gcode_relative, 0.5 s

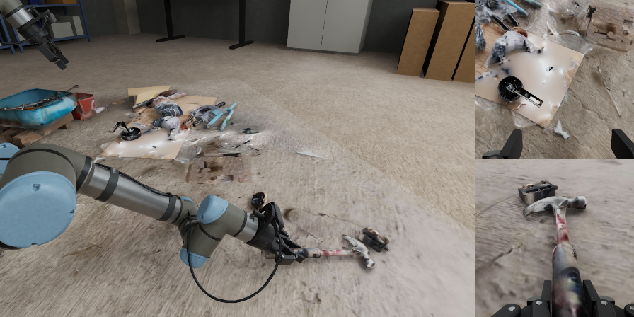R 944 -456 30, 77 -27 -57, -32 -95 0, 35. L 375 378 436, 50 2 -87, 0 -100 -2, 87. Camera 561 -932 688, 33 80 -50, 93 -38 0

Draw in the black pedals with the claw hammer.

T1 G91 G1 X8.8 Y-7.6 Z-0.6 A0.2 B0.0 C-4.1 S0.3
T2 G91 G1 X0.0 Y0.0 Z0.0 A0.0 B0.0 C0.0 S87.4
